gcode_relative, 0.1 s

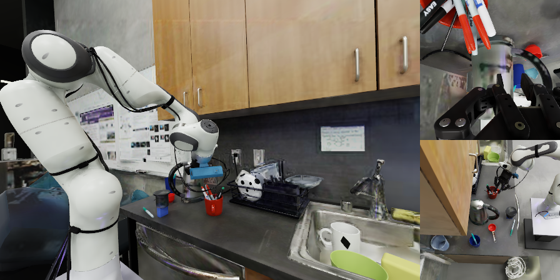R 449 10 186, 42 60 -68, -80 60 4, 32. Camera -184 -547 377, 81 59 -2, 59 -81 -4

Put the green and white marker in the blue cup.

G91 G1 X-11.3 Y24.6 Z-1.7 A-4.9 B3.0 C1.5 S31.5
